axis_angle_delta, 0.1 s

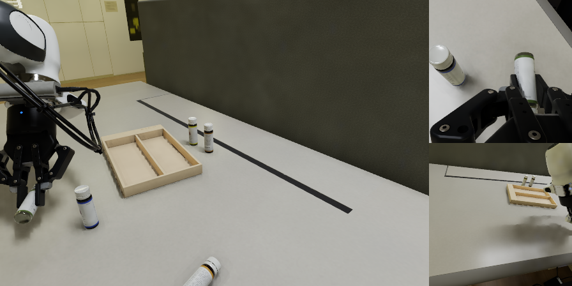R 371 -37 53, -30 -59 -75, -89 47 -1, 24. Camera 385 -513 334, 57 69 -44, 77 -64 -1

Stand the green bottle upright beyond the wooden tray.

position: 2.4 -2.1 7.5; rotation: 0.84 -0.41 -0.35 11.5; gripper: 0.0
